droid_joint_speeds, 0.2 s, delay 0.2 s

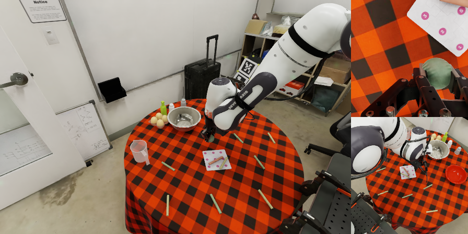R joints -5 47 3 -104 -10 156 9, 649 -23 66, 5 -2 -100, 6 100 -2, 32. Camera 304 512 709, 59 -52 -62, -69 -73 -4

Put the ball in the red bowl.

[-0.10, 0.00, -0.07, 0.08, 0.01, 0.14, 0.00, 1.00]
